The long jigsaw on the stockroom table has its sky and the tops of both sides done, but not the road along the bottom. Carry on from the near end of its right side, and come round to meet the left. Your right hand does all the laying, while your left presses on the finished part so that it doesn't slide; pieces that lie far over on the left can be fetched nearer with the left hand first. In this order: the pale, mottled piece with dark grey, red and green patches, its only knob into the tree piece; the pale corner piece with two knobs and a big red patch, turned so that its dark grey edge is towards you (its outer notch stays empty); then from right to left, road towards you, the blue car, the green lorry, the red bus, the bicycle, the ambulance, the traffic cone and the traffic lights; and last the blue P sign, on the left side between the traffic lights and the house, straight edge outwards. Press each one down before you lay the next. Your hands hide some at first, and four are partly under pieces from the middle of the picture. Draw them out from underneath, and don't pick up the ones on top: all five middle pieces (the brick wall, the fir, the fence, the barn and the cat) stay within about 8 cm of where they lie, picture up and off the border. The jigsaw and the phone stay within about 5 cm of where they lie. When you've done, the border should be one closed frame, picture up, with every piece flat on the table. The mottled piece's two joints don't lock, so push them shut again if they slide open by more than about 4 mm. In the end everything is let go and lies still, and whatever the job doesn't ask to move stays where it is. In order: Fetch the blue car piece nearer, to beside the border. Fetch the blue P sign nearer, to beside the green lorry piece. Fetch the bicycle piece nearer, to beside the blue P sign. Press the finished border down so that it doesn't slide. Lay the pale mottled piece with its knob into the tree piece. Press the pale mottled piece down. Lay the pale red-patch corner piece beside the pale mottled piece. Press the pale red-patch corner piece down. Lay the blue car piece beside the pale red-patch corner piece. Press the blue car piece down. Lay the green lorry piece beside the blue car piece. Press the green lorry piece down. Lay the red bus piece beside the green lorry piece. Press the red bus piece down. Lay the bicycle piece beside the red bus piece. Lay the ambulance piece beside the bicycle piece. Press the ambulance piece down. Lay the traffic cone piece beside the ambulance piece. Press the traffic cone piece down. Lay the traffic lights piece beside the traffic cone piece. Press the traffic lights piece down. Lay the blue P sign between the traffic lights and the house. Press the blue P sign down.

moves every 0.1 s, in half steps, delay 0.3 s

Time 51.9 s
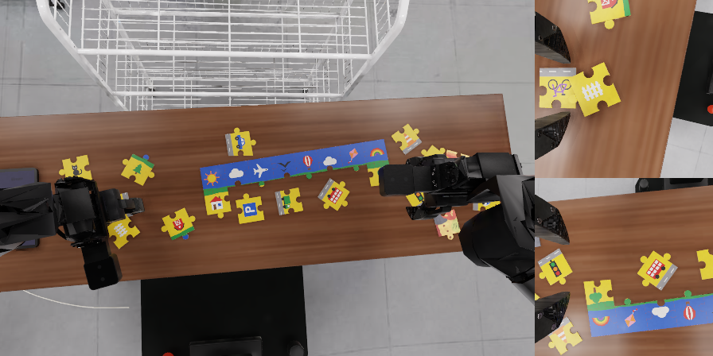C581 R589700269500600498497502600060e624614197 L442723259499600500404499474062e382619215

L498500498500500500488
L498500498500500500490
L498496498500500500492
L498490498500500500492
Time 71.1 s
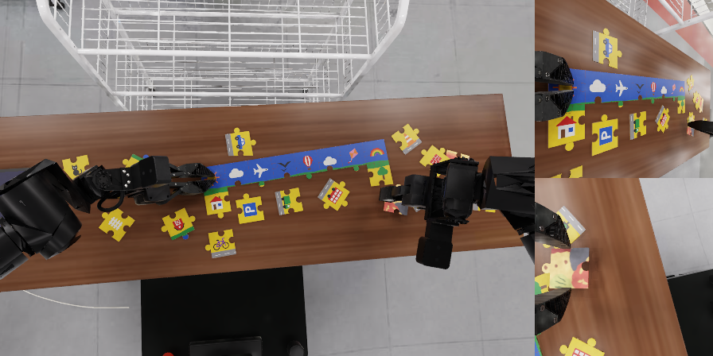C581 R590716267503600500401503510050e619623204 L492720279577563513516500401006e392639211

R492512505 L493512495
R500508502 L493512495
R500504500e502492504 L493512495
Re504490502 L493510495
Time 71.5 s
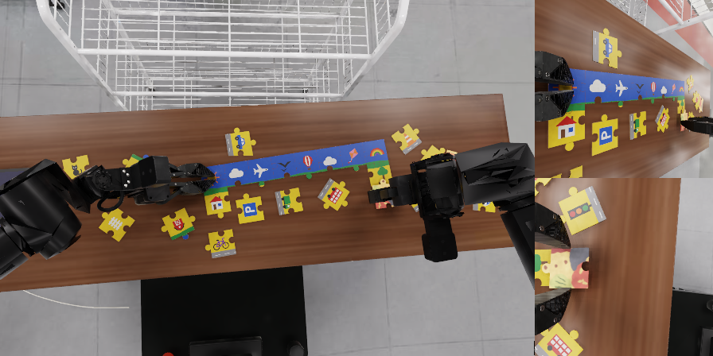C581 R586719270502600501401502484050e614627210 L492720279577562513516500401006e392639211

L493510495
L493510495
L493510495
L493510495
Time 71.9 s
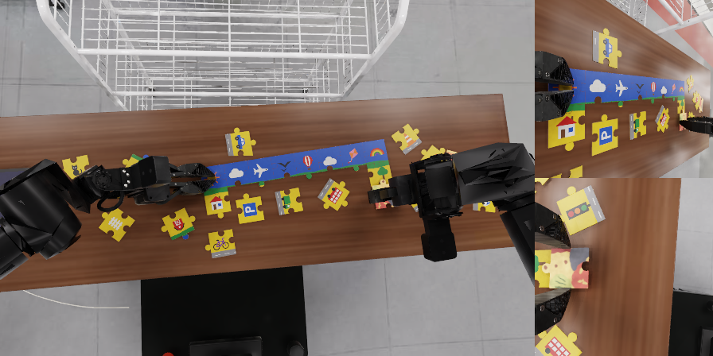C581 R586720269502600501401502484050e614626211 L492720279577563513516500401006e392639211

L493510495
R500502498 L493510495
R500506496 L493510495
R500504496 L493510495
L493510495
L493510495
L493510495
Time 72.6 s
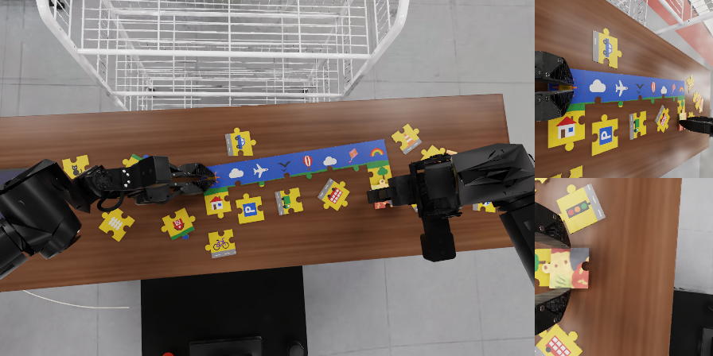C581 R586720269501600501401502484050e614626211 L492720279577563513516500401006e392639211

L493510495
L493510495
L493512495
L493512495
L493512495
L493512495
L493512495
L493512495
L493514495
L493514495
L493514495
L493512495
L493512495
R500502500 L493510495
L493510495
R500504500e504486504 L493510495
Re505484506 L493508495
L493508495
R500500502 L493508495
R500502502 L493510495
R500504500 L493510495
